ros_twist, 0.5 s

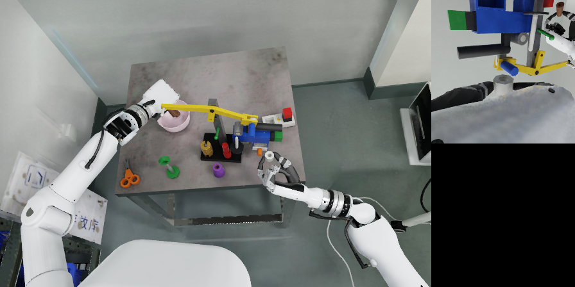R 463 -123 173, 88 47 4, -47 88 3, 21, tips -39 128 188, -45 169 207, -50 121 152, -70 125 143, -91 130 136. L 657 202 103, 30 9 -95, 75 -63 18, 16, tips 22 102 201, 22 155 212, 33 118 159, 55 122 155, 77 127 151. Camera 123 -129 908, 44 18 -88, 9 -98 -15

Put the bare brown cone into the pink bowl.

right_twist: {linear: {x: 0.000, y: 0.000, z: 0.000}, angular: {x: 0.00, y: 0.00, z: 0.00}}
right_gripper: {position: 0.000}
right_thumb: {thumb_x: 0.000, thumb_y: 0.000, thumb_z: 0.000}
right_index: {index_x: 0.000, index_y: 0.000, index_z: 0.000}
right_middle: {middle_x: 0.000, middle_y: 0.000, middle_z: 0.000}
right_ring: {ring_x: 0.000, ring_y: 0.000, ring_z: 0.000}
right_little: {little_x: 0.000, little_y: 0.000, little_z: 0.000}
left_twist: {linear: {x: 0.013, y: -0.005, z: -0.012}, angular: {x: -0.03, y: 0.02, z: 0.03}}
left_gripper: {position: 0.000}
left_thumb: {thumb_x: 0.000, thumb_y: 0.000, thumb_z: 0.000}
left_index: {index_x: 0.000, index_y: 0.000, index_z: 0.000}
left_middle: {middle_x: 0.000, middle_y: 0.000, middle_z: 0.000}
left_ring: {ring_x: 0.000, ring_y: 0.000, ring_z: 0.000}
left_little: {little_x: 0.000, little_y: 0.000, little_z: 0.000}
